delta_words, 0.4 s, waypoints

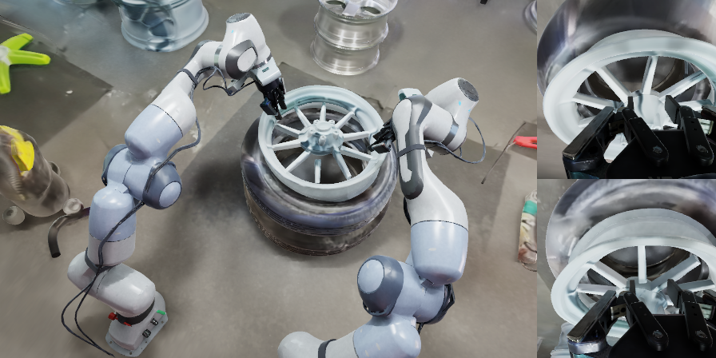R 339 922 716, -39 89 23, -48 1 -87, 48. L 45 920 843, 36 92 -14, 35 1 94, 47. Camera 1337, 0 85 53, 100 0 0

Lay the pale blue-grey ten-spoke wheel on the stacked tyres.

R left 3 up 48 near 85 tipaway 1 ccw 1 tipleft 3 close 1 L left 67 up 46 near 53 tipaway 0 open 1
